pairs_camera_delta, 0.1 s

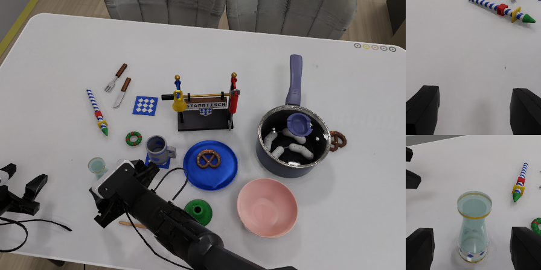R -197 93 640, -71 -31 63, 63 -67 38, 61. L -393 90 669, 18 -45 88, 94 34 -1, 56. Camera 698, 0 -50 -87

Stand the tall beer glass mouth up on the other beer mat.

R: position x=-5 y=-13 z=-14 rotation rx=+2.3 ry=-2.7 rz=+1.5 | L: position x=-6 y=+0 z=+1 rotation rx=-0.6 ry=-1.2 rz=-1.2 grip=+1
